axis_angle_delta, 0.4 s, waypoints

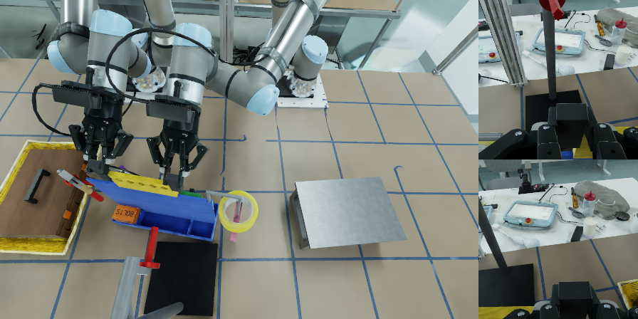R 627 -278 345, 80 -15 -58, -18 -98 0, 27. L 657 -106 347, 81 -15 -57, -18 -98 0, 27. Camera 860 13 813, -48 5 -87, 1 100 5

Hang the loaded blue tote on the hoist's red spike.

right position: 0.0 0.0 1.2; rotation: 0.65 -0.17 0.75 0.3; gripper: 0.0
left position: 0.0 0.0 1.2; rotation: 0.29 0.89 -0.35 0.2; gripper: 0.0
